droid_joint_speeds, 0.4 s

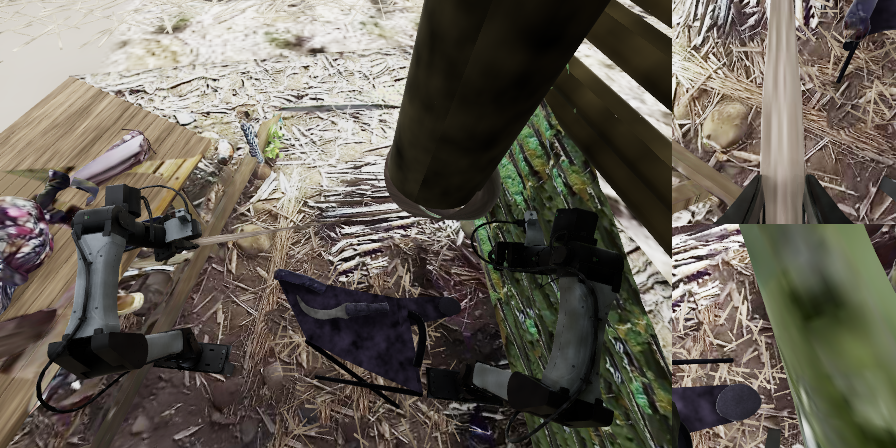R joints -12 76 98 -85 -7 -11, 271 -436 703, 47 3 -88, 3 -100 -2, 98. L joints 17 74 85 -86 32 83, 247 382 662, 35 -44 -82, -90 -39 -18, 21. Camera -94 -20 1378, 52 4 -85, 10 -99 2

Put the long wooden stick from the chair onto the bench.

[0.00, 0.00, 0.00, 0.00, 0.00, 0.00, 0.00, -0.10, 0.15, 0.25, 0.23, -0.17, -1.03, 1.00]
